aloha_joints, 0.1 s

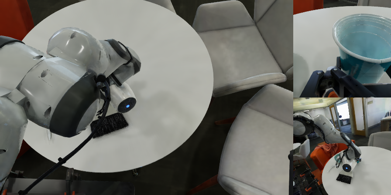R joints -33 59 10 -99 112 131 16, 691 -131 57, 81 45 -38, 49 -87 -1, 72. Camera 58 -342 928, 46 -1 -89, 1 -100 1
[-0.578, 1.031, 0.179, -1.734, 1.954, 2.293, 0.286, 0.82]

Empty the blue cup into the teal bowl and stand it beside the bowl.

[-0.582, 1.022, 0.178, -1.754, 1.957, 2.289, 0.273, 0.82]
